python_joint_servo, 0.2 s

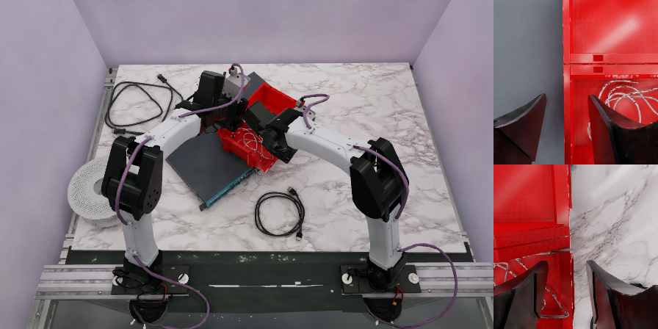R joints 44 115 94 -55 34 80, 360 -55 81, 52 -28 -81, -61 -78 -12, 44. L joints -23 109 81 -14 12 10, 460 84 105, 59 -47 -66, -62 -78 1, 47. Camera -164 45 948, 48 0 -88, 0 -100 0
right.servo_j([0.761, 2.013, 1.639, -0.955, 0.598, 1.395])
right.gripper.move(0.044)
left.servo_j([-0.408, 1.909, 1.418, -0.236, 0.210, 0.179])
left.gripper.move(0.047)

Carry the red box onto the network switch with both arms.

right.servo_j([0.757, 2.027, 1.599, -0.900, 0.556, 1.370])
right.gripper.move(0.041)
left.servo_j([-0.413, 1.910, 1.383, -0.227, 0.183, 0.176])
left.gripper.move(0.002)
